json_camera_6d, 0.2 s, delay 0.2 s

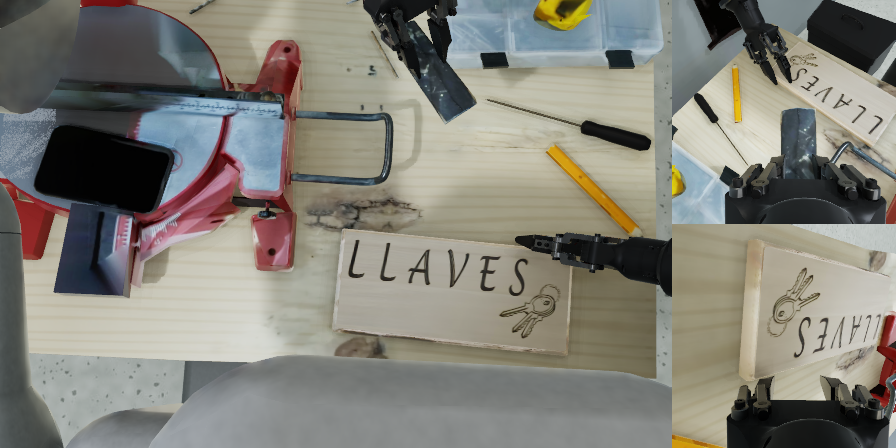R 247 22 1007, -67 -13 73, -73 -6 -68, 54. L 100 -170 873, 28 57 77, -84 54 -10, 31. Camera 1029, 0 -19 -98
{"right": {"position": [0.247, 0.022, 1.007], "rotation": [-0.132, 0.990, 0.053, -0.730, -0.061, -0.680], "gripper": 0.054}, "left": {"position": [0.100, -0.170, 0.873], "rotation": [0.475, 0.618, -0.627, -0.835, 0.541, -0.100], "gripper": 0.031}}

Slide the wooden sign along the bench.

{"right": {"position": [0.257, 0.083, 0.996], "rotation": [-0.347, 0.937, -0.036, -0.705, -0.286, -0.649], "gripper": 0.055}, "left": {"position": [0.100, -0.170, 0.873], "rotation": [0.474, 0.619, -0.626, -0.836, 0.540, -0.099], "gripper": 0.020}}
